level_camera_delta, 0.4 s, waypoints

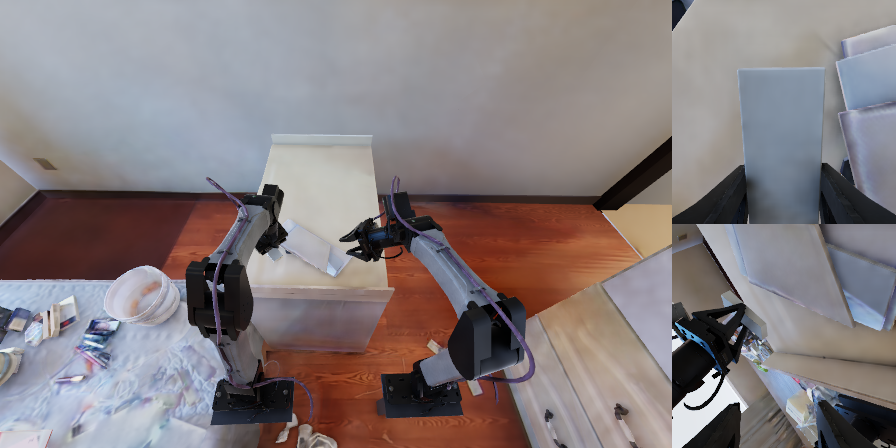R 46 605 408, -79 59 17, 46 74 -49, 39. L -200 693 458, -17 97 17, 75 1 66, 35. Camera 1046, 2 78 63, 100 -2 0

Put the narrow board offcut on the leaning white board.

R500500500500500500501 L578494515498474502465
